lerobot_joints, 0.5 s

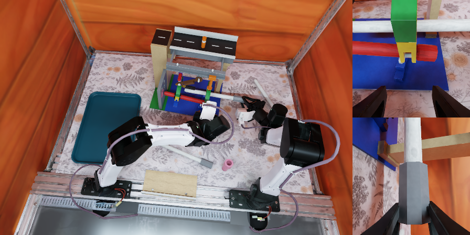R joints -8 105 32 57 -42 -92, 429 -265 100, 82 54 -21, 26 -1 97, 28. L joints -64 117 80 -12 -47 -39, 335 -86 111, 85 -8 -52, -10 -99 -2, 49. Camera -135 19 940, 47 2 -88, 8 -100 2
{"right_j1.pos": -8.1, "right_j2.pos": 105.0, "right_j3.pos": 32.3, "right_j4.pos": 57.1, "right_j5.pos": -41.8, "right_j6.pos": -92.1, "right_grip.pos": 31, "left_j1.pos": -64.0, "left_j2.pos": 117.0, "left_j3.pos": 79.8, "left_j4.pos": -11.9, "left_j5.pos": -47.5, "left_j6.pos": -39.0, "left_grip.pos": 54}

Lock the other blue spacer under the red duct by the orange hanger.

{"right_j1.pos": -16.7, "right_j2.pos": 106.4, "right_j3.pos": 35.0, "right_j4.pos": 53.7, "right_j5.pos": -51.5, "right_j6.pos": -94.4, "right_grip.pos": 0, "left_j1.pos": -64.0, "left_j2.pos": 117.0, "left_j3.pos": 79.8, "left_j4.pos": -11.9, "left_j5.pos": -47.5, "left_j6.pos": -39.0, "left_grip.pos": 55}
